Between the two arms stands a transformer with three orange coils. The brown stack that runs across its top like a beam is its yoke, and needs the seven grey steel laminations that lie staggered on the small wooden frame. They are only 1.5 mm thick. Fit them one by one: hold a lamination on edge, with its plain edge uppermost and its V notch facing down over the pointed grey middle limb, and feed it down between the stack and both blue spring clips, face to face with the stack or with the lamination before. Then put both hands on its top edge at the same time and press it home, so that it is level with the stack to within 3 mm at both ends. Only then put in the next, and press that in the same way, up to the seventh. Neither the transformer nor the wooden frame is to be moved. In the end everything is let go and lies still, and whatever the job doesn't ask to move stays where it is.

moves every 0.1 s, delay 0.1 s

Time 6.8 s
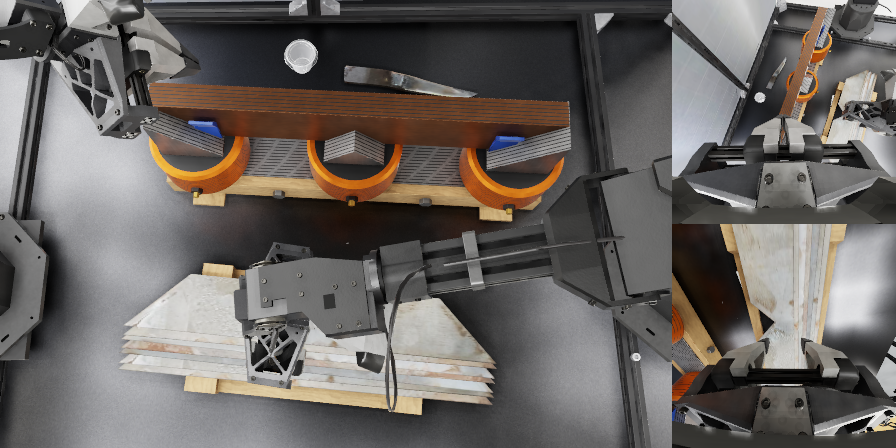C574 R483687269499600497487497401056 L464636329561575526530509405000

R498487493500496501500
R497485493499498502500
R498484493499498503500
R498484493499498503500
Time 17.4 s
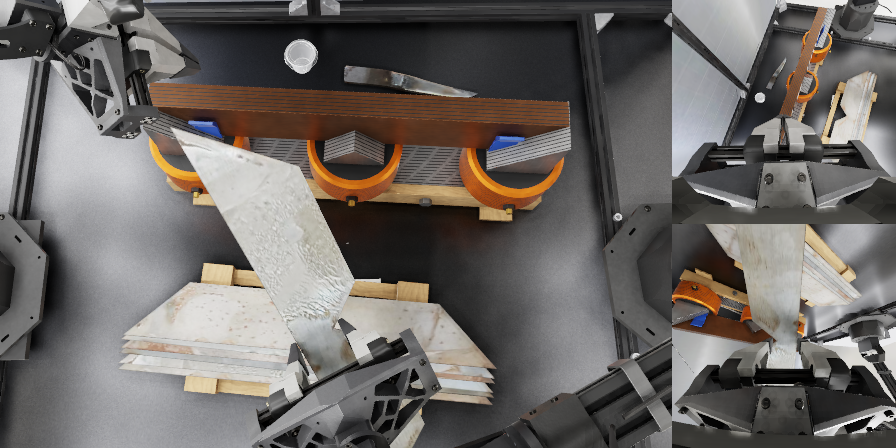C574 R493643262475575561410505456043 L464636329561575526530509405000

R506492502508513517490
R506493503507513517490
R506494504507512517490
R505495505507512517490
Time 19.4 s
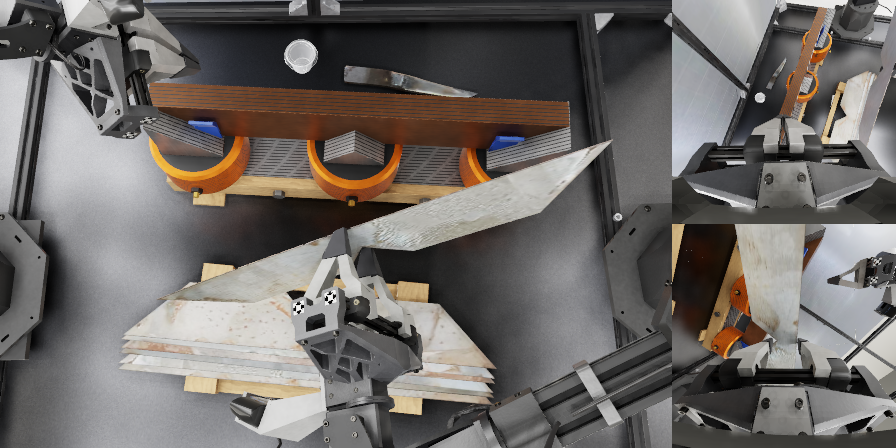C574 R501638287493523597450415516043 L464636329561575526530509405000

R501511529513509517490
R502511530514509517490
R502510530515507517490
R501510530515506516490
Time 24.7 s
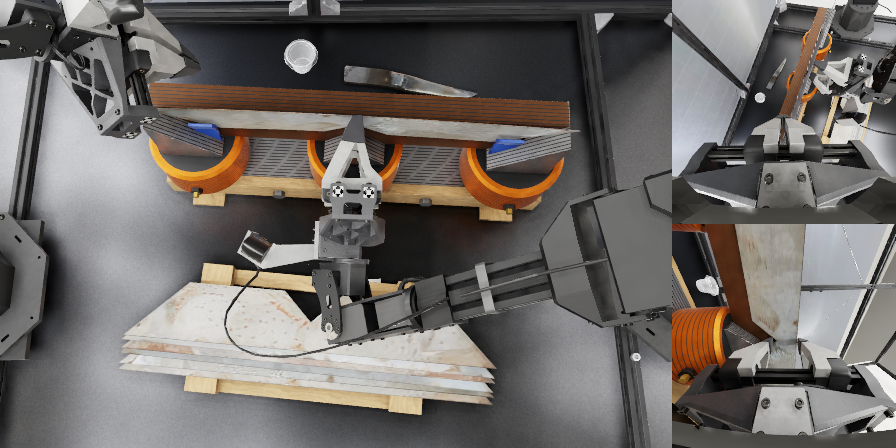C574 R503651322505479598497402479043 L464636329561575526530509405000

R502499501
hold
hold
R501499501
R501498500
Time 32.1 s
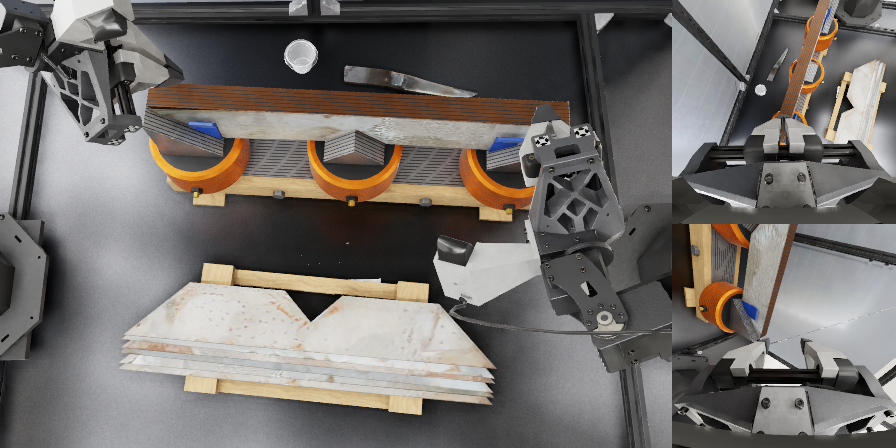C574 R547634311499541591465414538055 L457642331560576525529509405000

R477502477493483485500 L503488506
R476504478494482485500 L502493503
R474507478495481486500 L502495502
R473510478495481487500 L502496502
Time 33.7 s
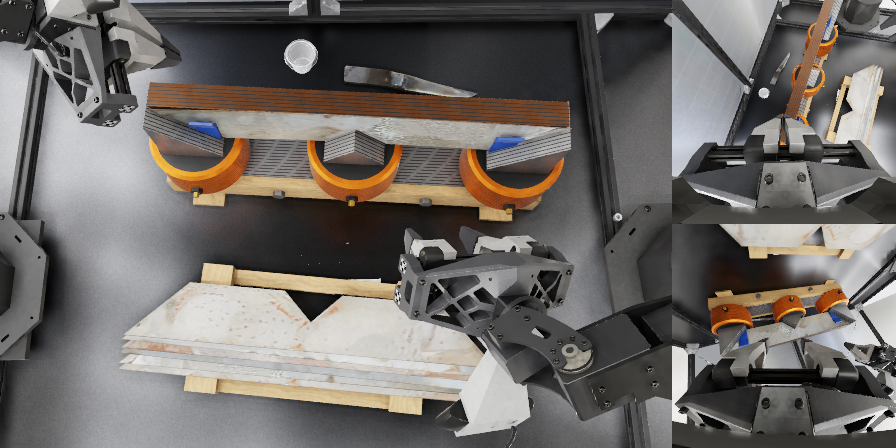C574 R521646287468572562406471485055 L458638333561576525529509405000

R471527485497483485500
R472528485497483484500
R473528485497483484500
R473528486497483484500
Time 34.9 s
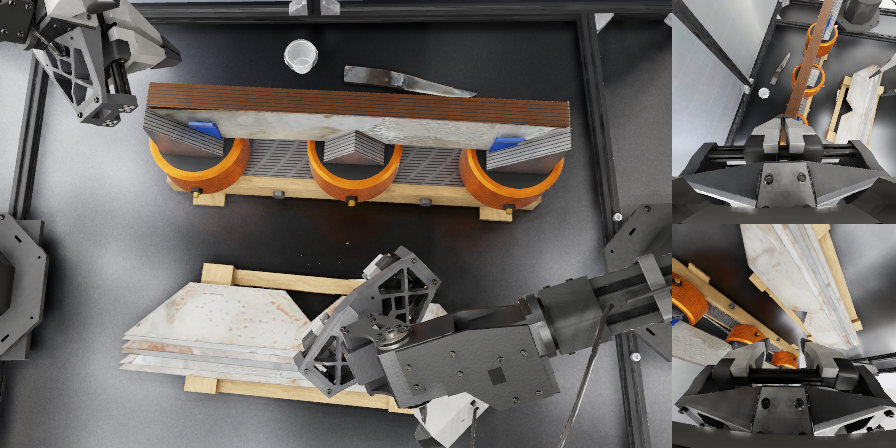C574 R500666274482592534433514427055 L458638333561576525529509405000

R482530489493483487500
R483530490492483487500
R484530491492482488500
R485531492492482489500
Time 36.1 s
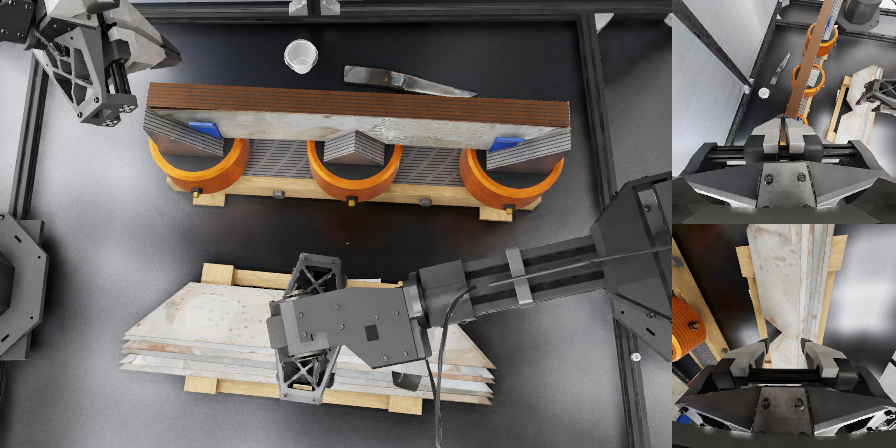C574 R491684268499600506487506401055 L458638333561576525529509405000

R495517498493497500500
R496518498492499500500
R499519500493501498500
R501518500496501498500
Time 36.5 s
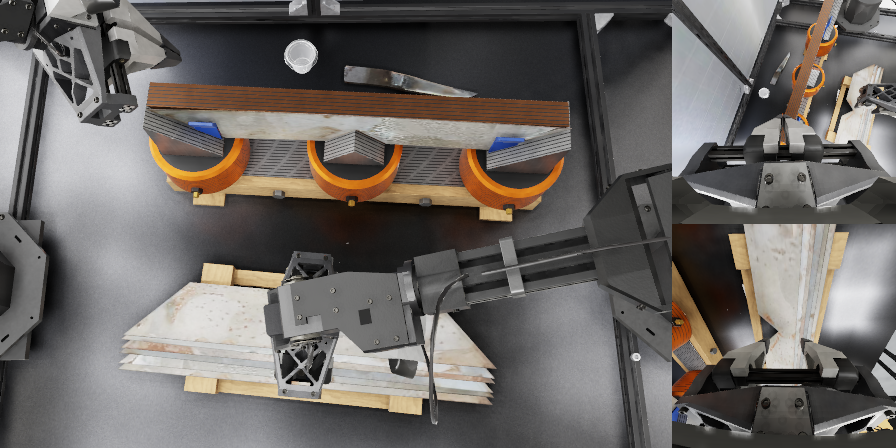C574 R490685267497600499492498400055 L458638333561576525529509405000

R501516500
R501514499
R502514499
R502514499
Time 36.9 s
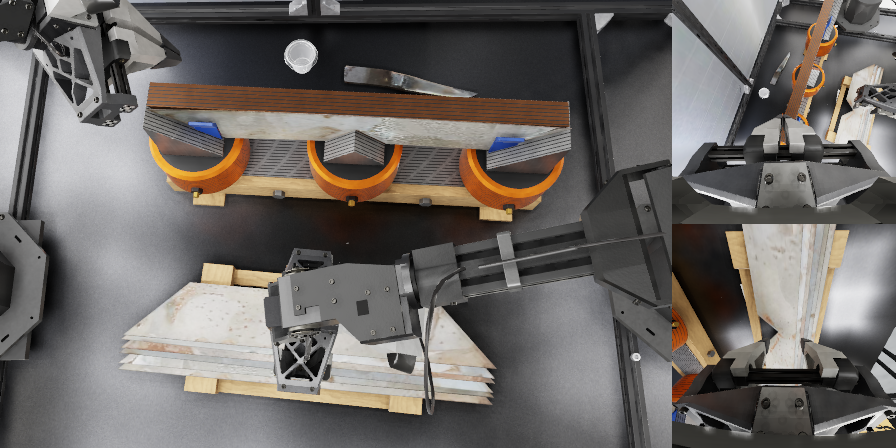C574 R490686267497600497491496400055 L458638333561576525529509405000

R501511500
R501506500
R500503501
hold
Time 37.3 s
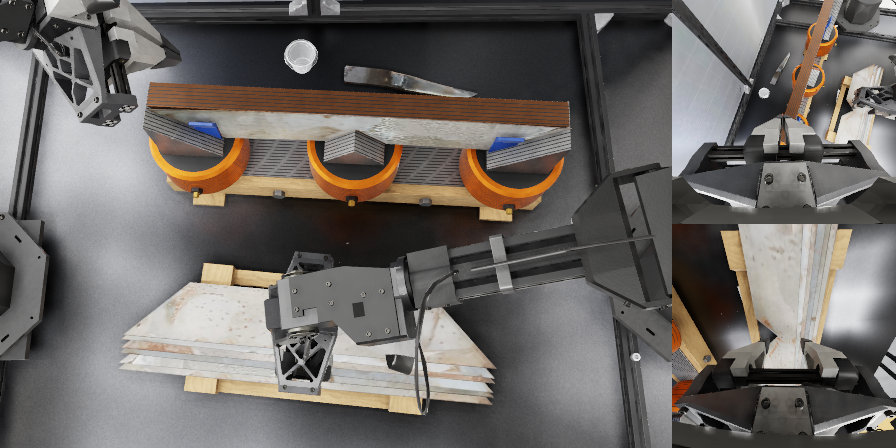C574 R490689267498600496491496400055 L458638333561576525529509405000

hold
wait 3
R500504500
R501507500
R501509500
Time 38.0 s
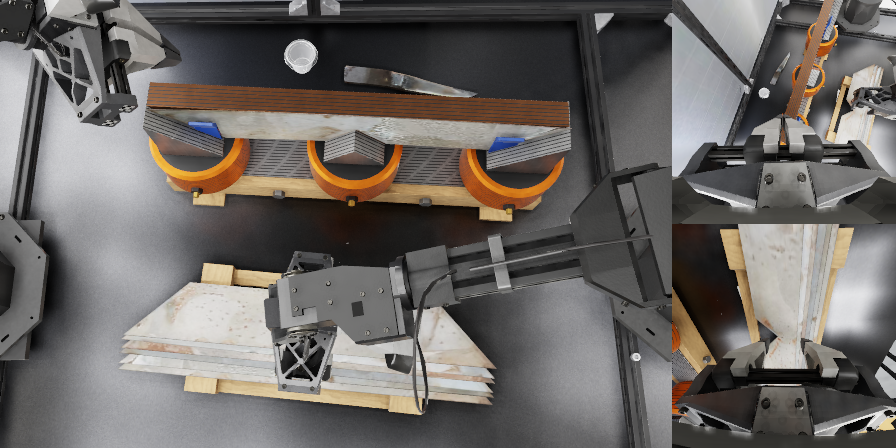C574 R490690267498600496491496400055 L458638333561576525529509405000

R502507500
R501507500
R501507500
R501507500
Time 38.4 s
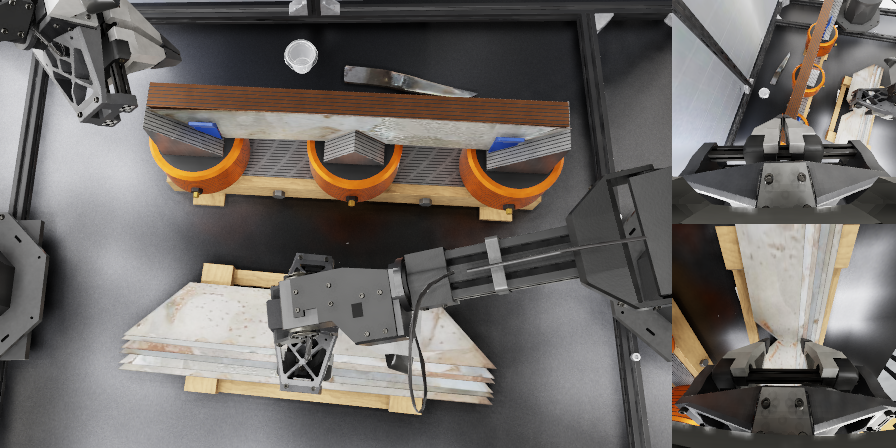C574 R490692267498600496491496400055 L458638333561576525529509405000

R501507500
R501504500
R501503500
R501503500
R501503500
R501503500
R502503500
R502503500
R501503500
R501503500
R501503500
R501503500
R501503500
R501503500
R501503500
R501503500
R501503500
R501503500
R501503500500499499475
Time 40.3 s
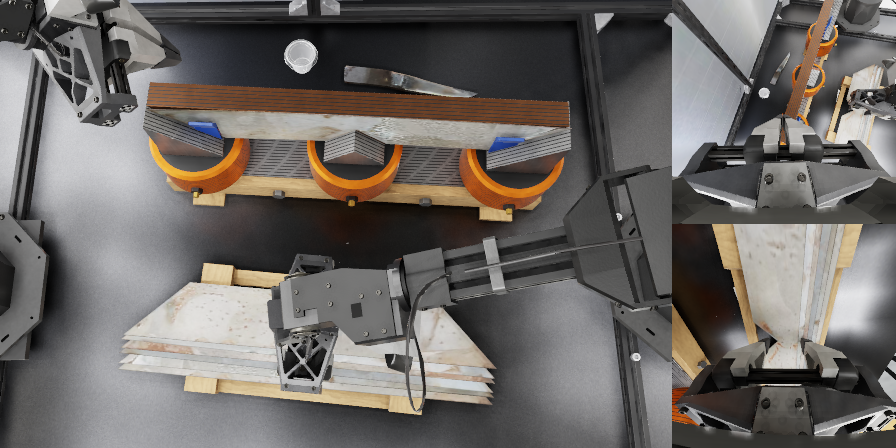C574 R490693267498600496491496400055 L458638333561576525529509405000

R501503500500499499475
R501503502501499499486
R501503502501500499488
R502503502501500499488
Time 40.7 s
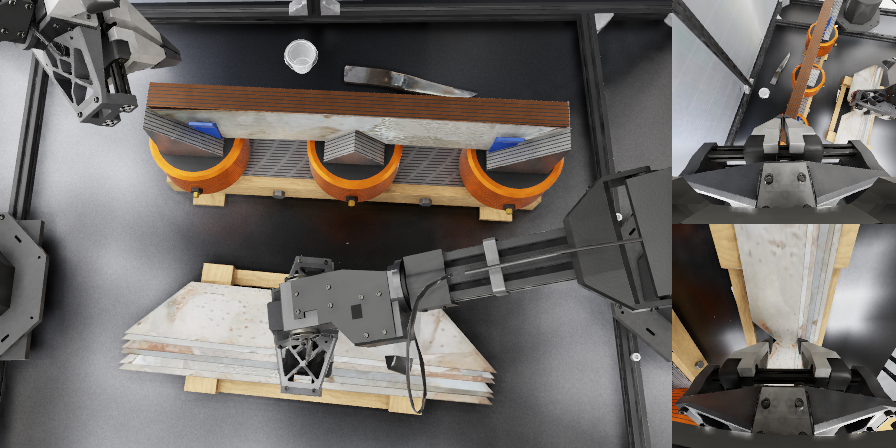C574 R490693266498600495492495400043 L458638333561576525529509405000

R502503503501500499488
R502500502
R502497502
R501487503506500499490
R502478503511500498490
R500465500516502499490
R497454495519503501490
R497449490518507505490
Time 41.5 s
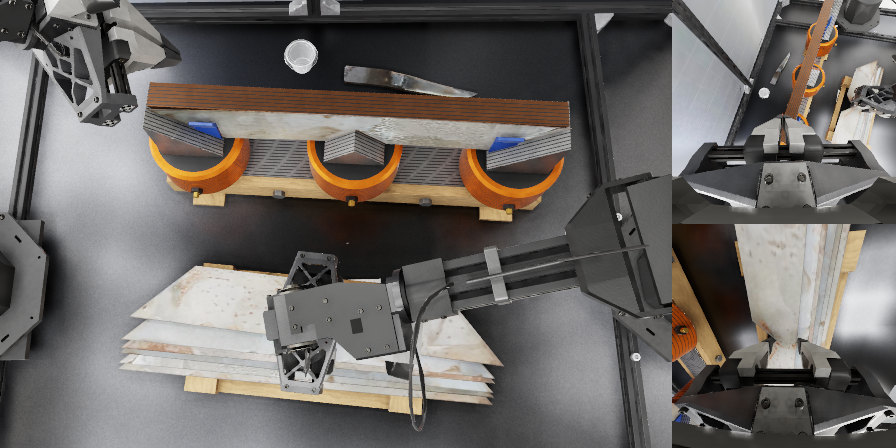C574 R492689270503599510488510401043 L458638333561576525529509405000

R496447490515512508490
R496446491512516511490
R496443492511517514490
R498445491510516516490
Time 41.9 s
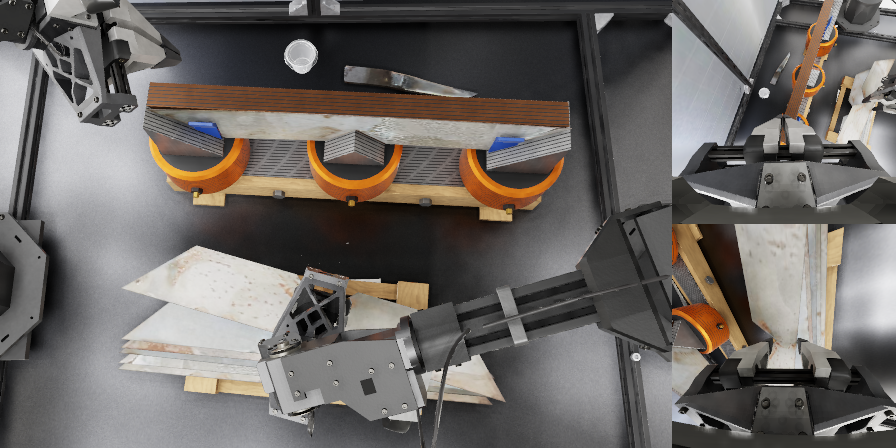C574 R492678268503596528471528408043 L458638333561576525529509405000

R498447490509515517490
R499449490508515518490
R499451490508514518490
R500452491508514519490
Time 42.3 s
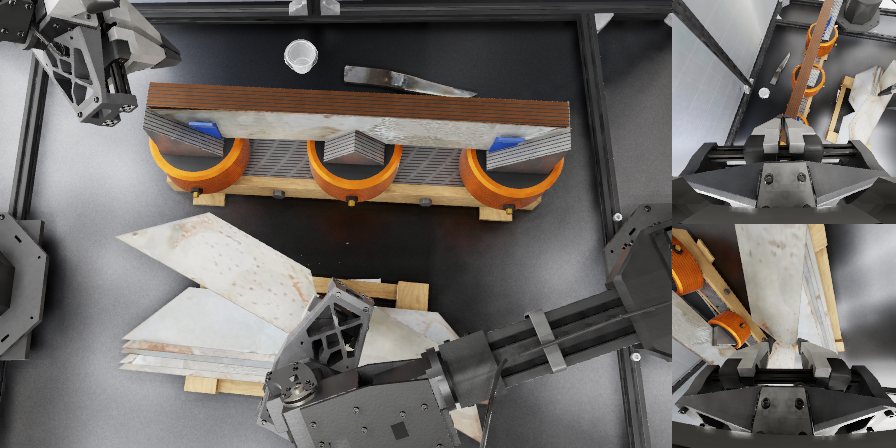C574 R492666266496591540448532421043 L458638333561576525529509405000

R500454491507514520490
R501456492507513521490
R501457493507513521490
R503460494506512521490
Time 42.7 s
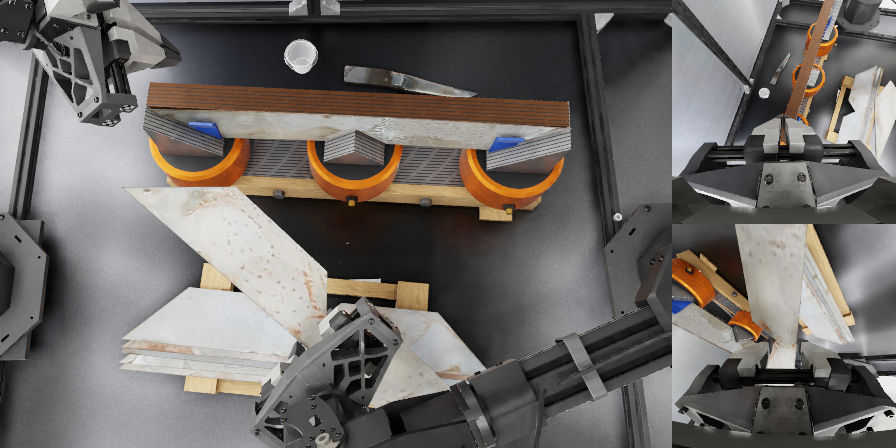C574 R492657265487585551428527436043 L458638333561576525529509405000

R504464495506512521490
R505466497506512521490
R505469498506512521490
R505471500506512521490
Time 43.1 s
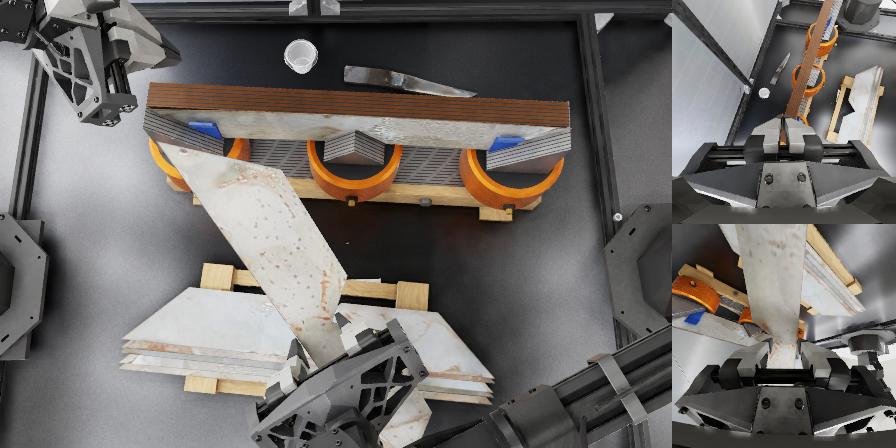C574 R493650264479576561413514452043 L458638333561576525529509405000

R505471501505512521490
R506473502505512521490
R506475503505512521490
R506476504505512521490
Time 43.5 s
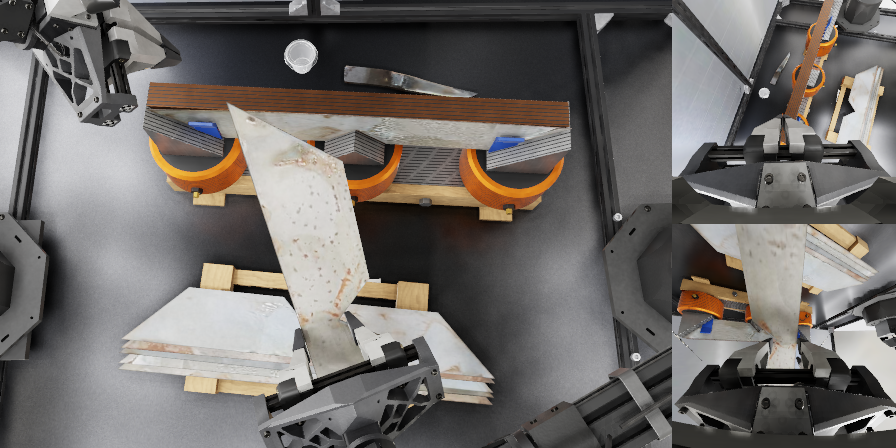C574 R494645265474567570405496468043 L458638333561576525529509405000

R505478505505512521490
R505478507504513521490
R505480508504513521490
R505482510505513521490
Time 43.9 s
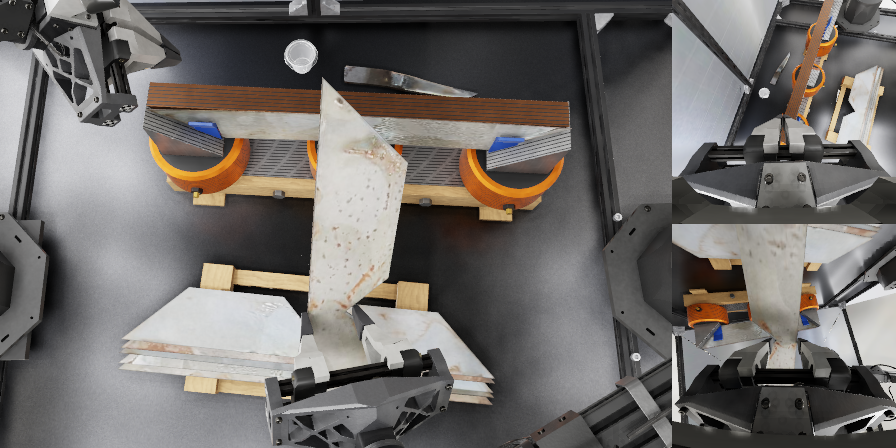C574 R495642268473556578404476484043 L458638333561576525529509405000

R505483510505513521490
R505485512506513521490
R505488513506513520490
R504491516507513519490
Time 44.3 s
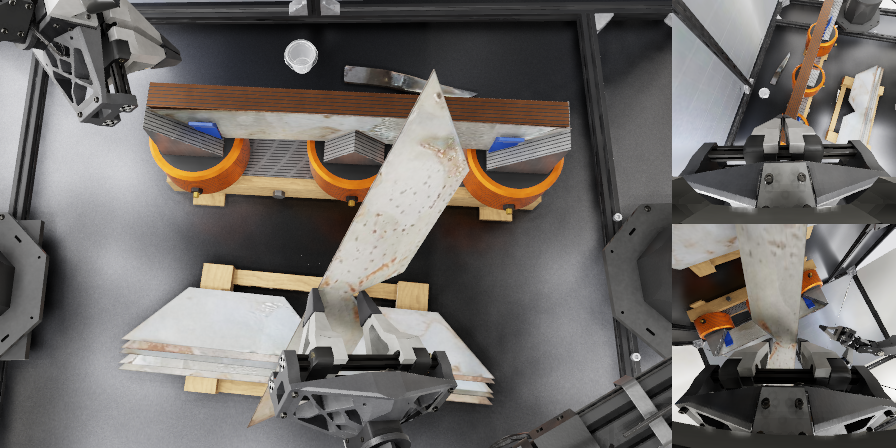C574 R497640273475546585411455499043 L458638333561576525529509405000

R503493517507514519490
R502495521508514519490
R503495523508514519490
R502496524508513519490
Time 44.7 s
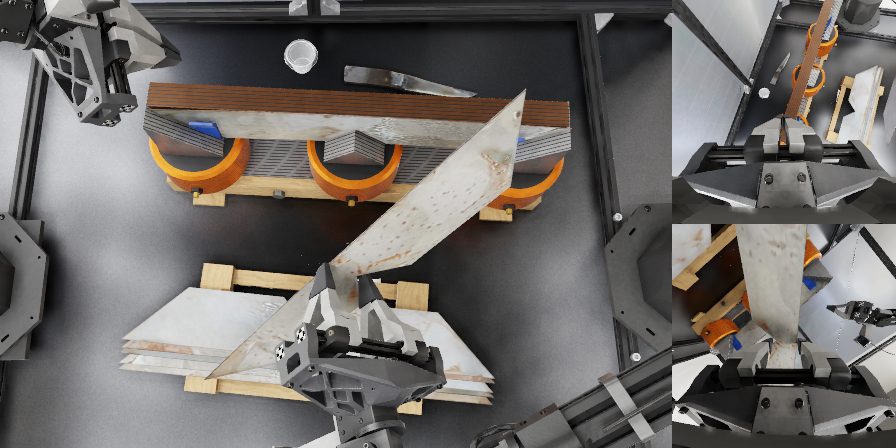C574 R498640279482535592423436509043 L458638333561576525529509405000

R502496524509513520490
R502497525509513520490
R502497526510512520490
R502497527510511520490
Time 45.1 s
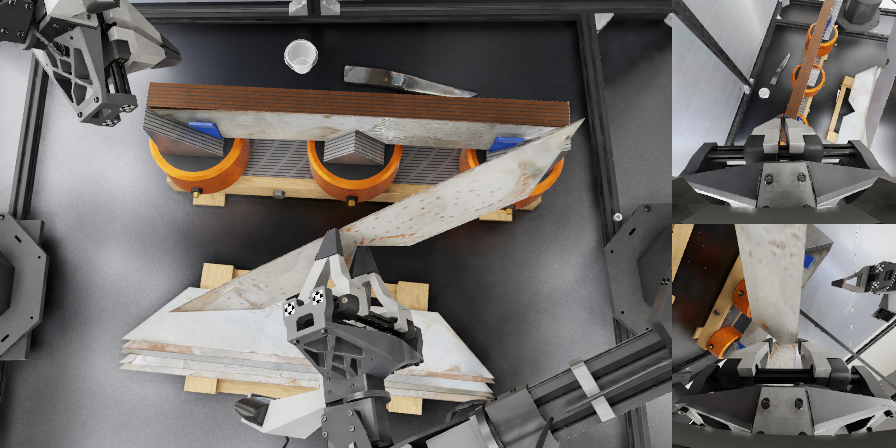C574 R499641287491524597442420514043 L458638333561576525529509405000

R502496527510510521490
R502496527511509521490
R503496528512509521490
R502496527512507521490
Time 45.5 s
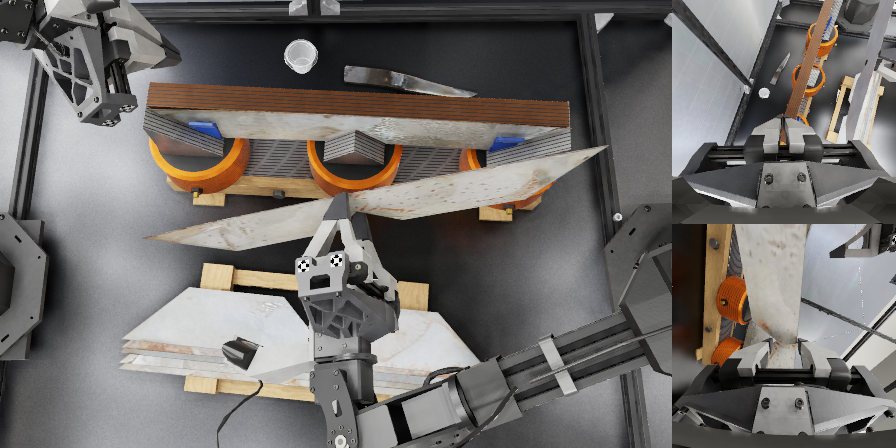C574 R500642297499512599464407511043 L458638333561576525529509405000

R502496528512506522490
R501495527514504521490
R501494525515503518490
R501493518512501513490
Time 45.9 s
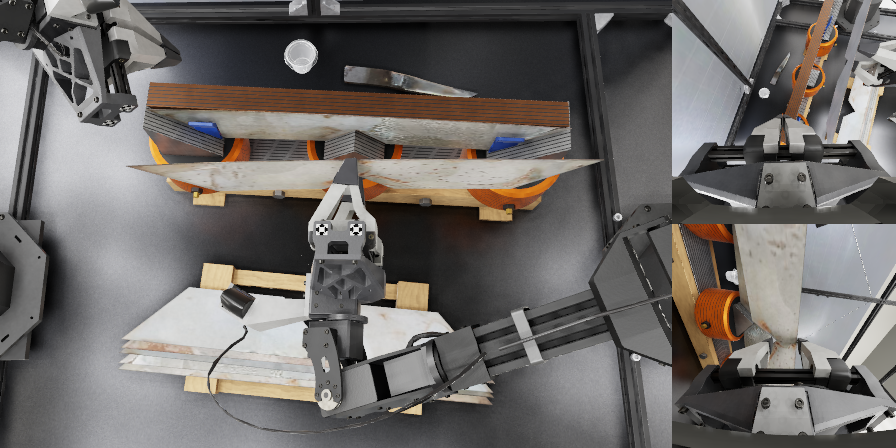C574 R501643306505501600485401502043 L458638333561576525529509405000

R501492514512500508490
R500492511512499504490
R500492510512499503490
R500492509511499503490
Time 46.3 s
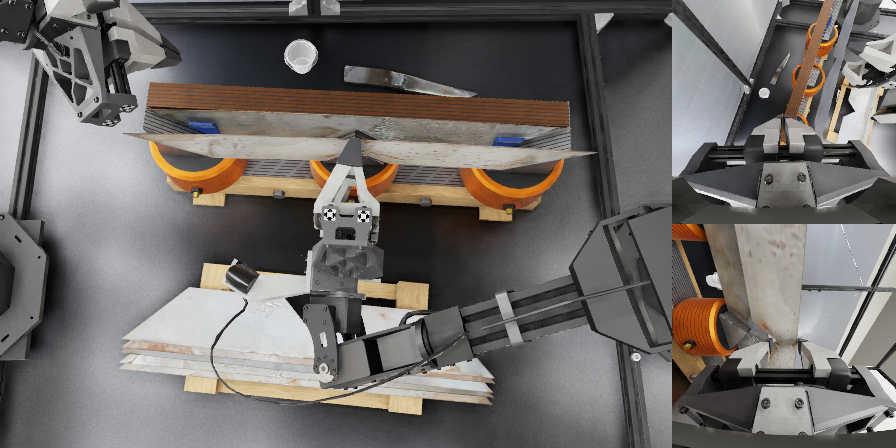C574 R502643312507487599494401488043 L458638333561576525529509405000

R500492508510499504490
R500492505507499504490
R500492504507499503490
R500492505508499502490
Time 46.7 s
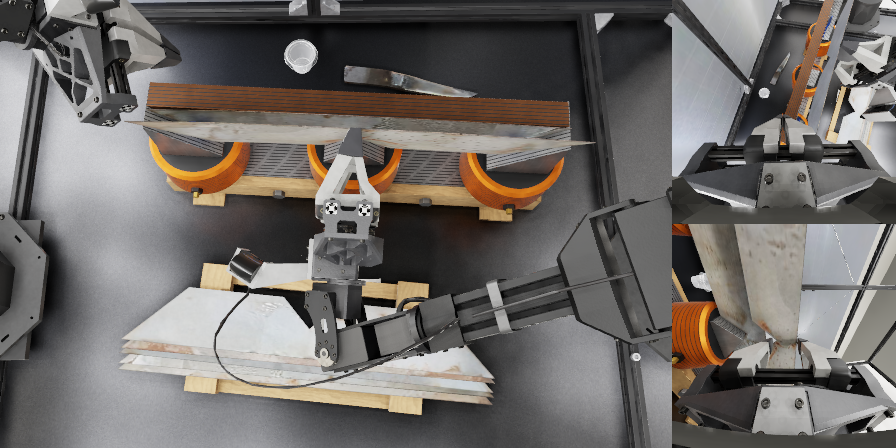C574 R502643316507479598495402479043 L458638333561576525529509405000

R500492505508499502490
R500492503506499503490
R500492500504499503490
R499492498503499503490
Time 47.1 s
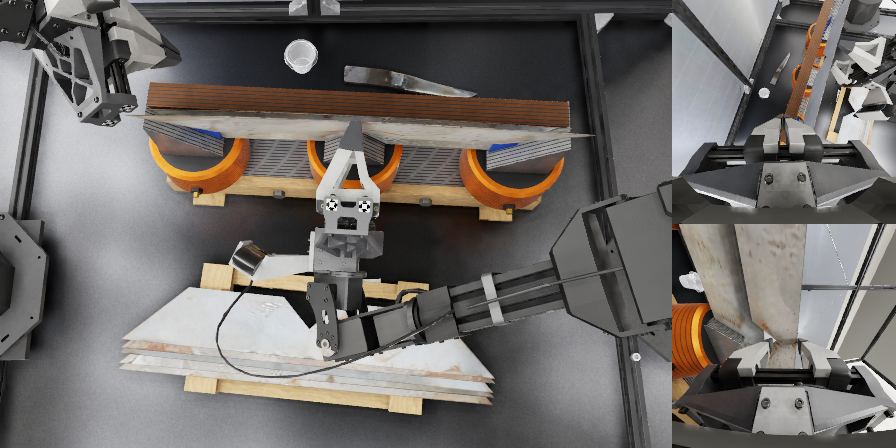C574 R502643317507474596494404474043 L458638333561576525529509405000

R499492497502499503490
R499493497502499503490
R499494498501499503490
R500495499
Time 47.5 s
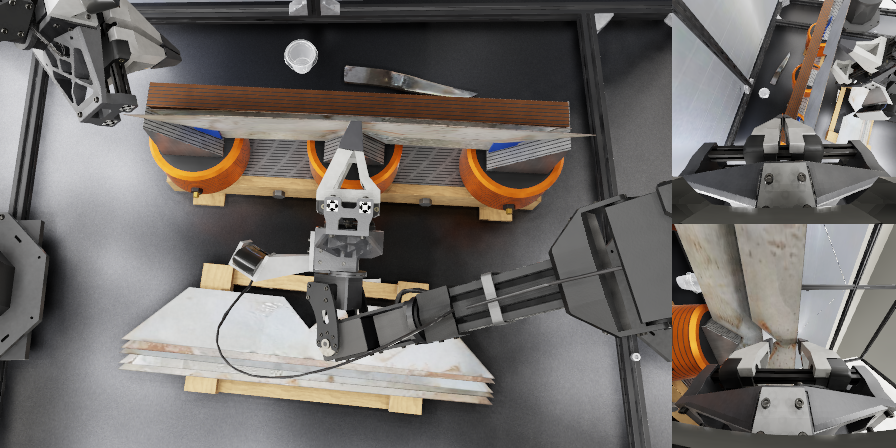C574 R502642317507472596494404473043 L458638333561576525529509405000

R500496500
R500496500
R500496500
R500496500
R500497500
R500497500
R500497500
R500497500
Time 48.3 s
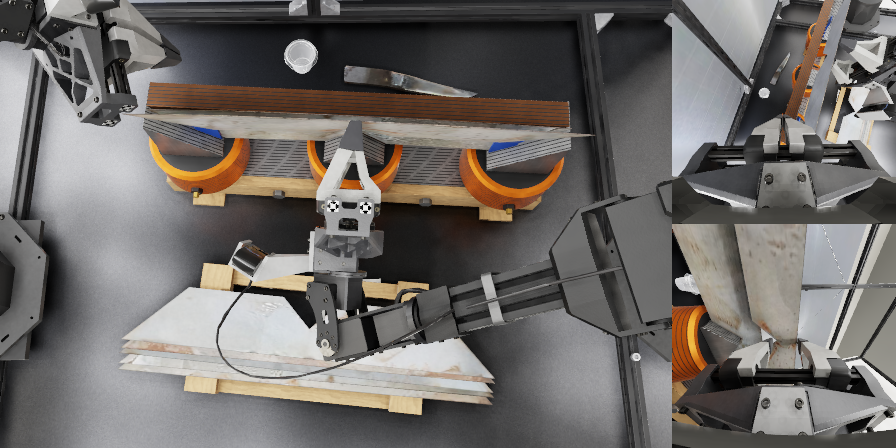C574 R502642317507472596496404472043 L458638333561576525529509405000

hold
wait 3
R500501504
R501502509500501499490
R501504510
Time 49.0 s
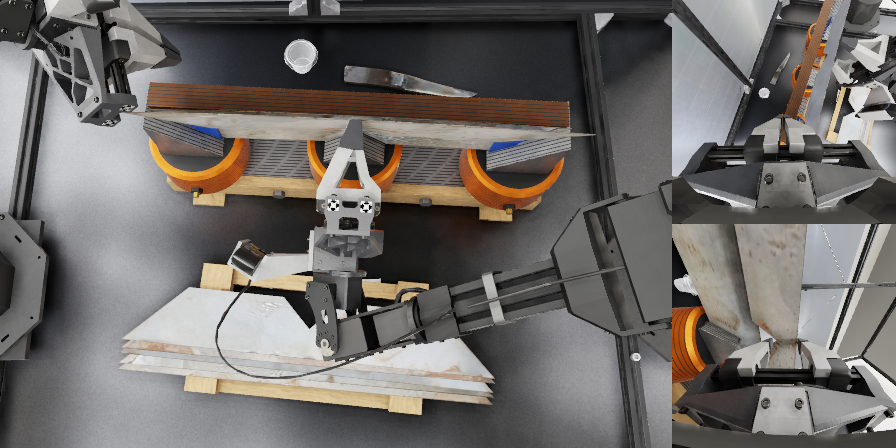C574 R502641317507472596496404472043 L458638333561576525529509405000

R501505511
R501506509
R501507506
R501509504
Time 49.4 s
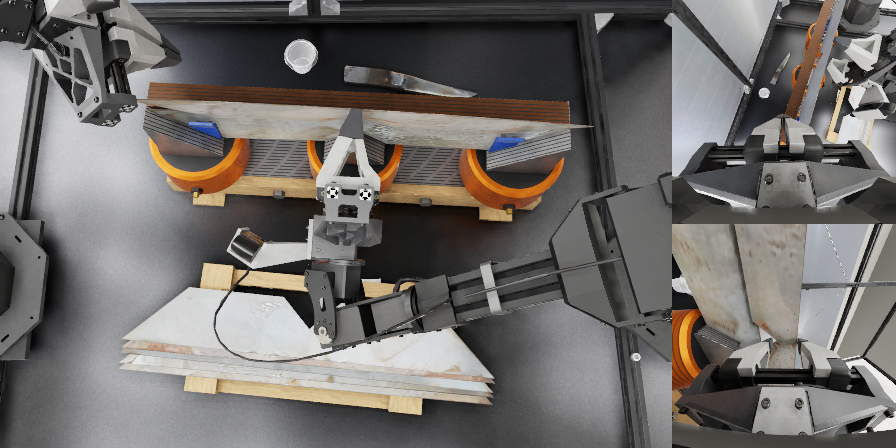C574 R502641320508472596497404472043 L458638333561576525529509405000

R501512503
R501516502
R501520501500500497490
R501521501500501496490
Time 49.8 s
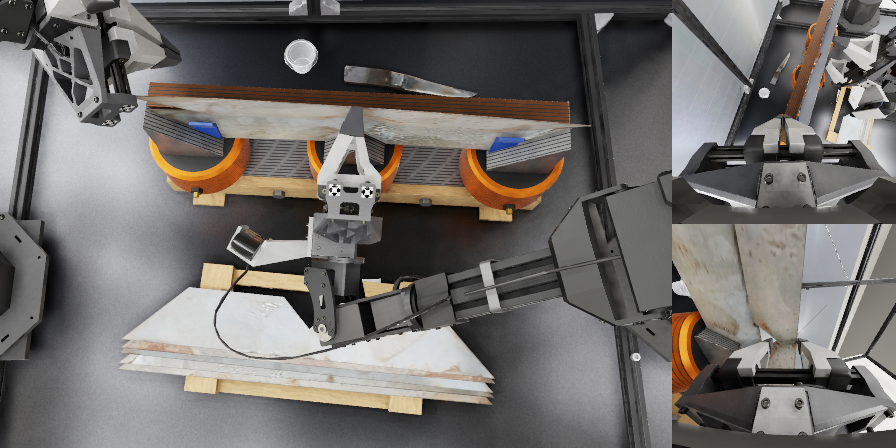C574 R502642321508472596499404472043 L458638333561576525529509405000

R501521502498501496490
R501521503496500496490
R500521503495500497490
R501518502497500497490
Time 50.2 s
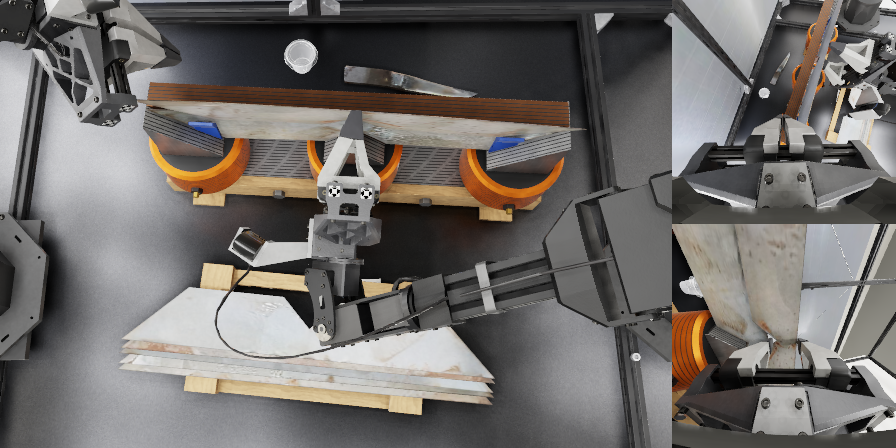C574 R502645321508475596499403475043 L458638333561576525529509405000

R501517502495500497490
R501518503493500497490
R502516502494500497490
R502512501497500498490
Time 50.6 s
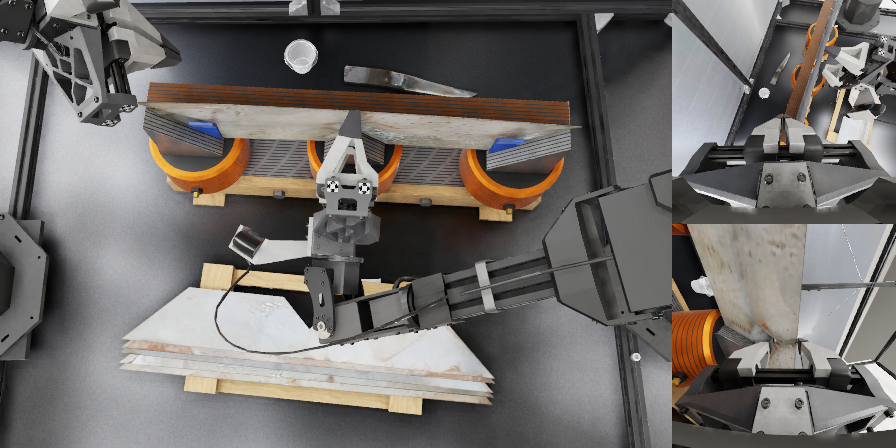C574 R502647322508479598498402480043 L458638333561576525529509405000

R502511501498500498490
R502511500498500497490
R502511500498500497490
R502510500498501497490
R502509500
R502508500
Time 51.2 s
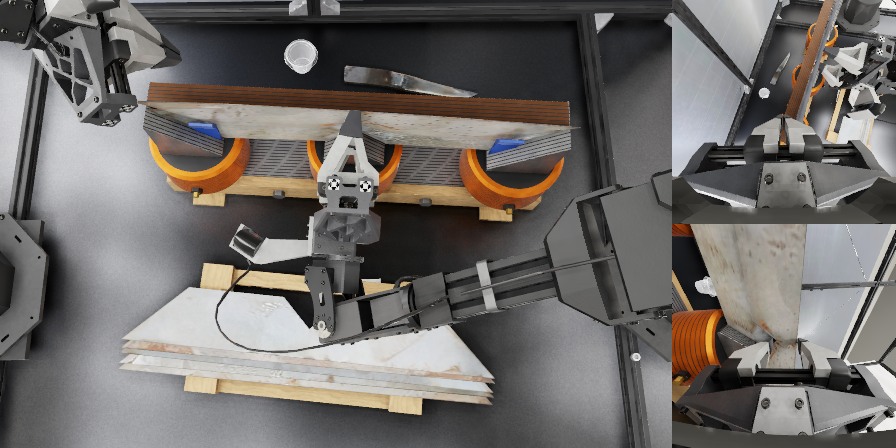C574 R502648323508481598499402481043 L458638333561576525529509405000

R501506500
R500504500
R500504500
R500502500
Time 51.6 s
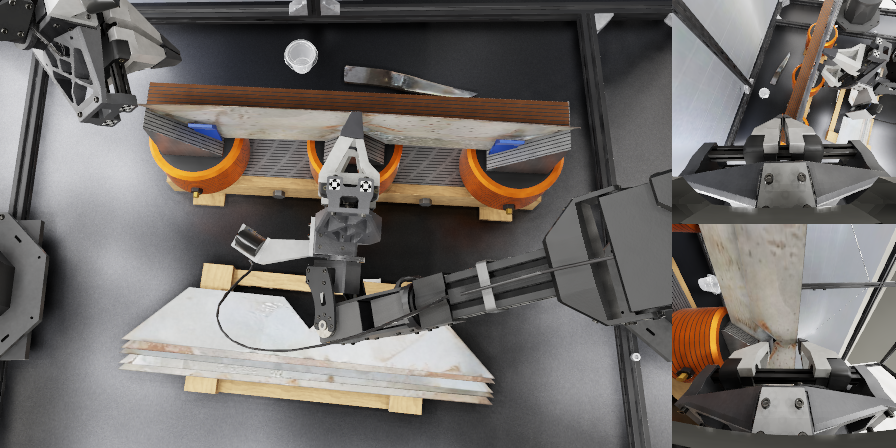C574 R503650323508483598497402483043 L458638333561576525529509405000

hold
hold
hold
R500498499501500501514
R500497499501500500513
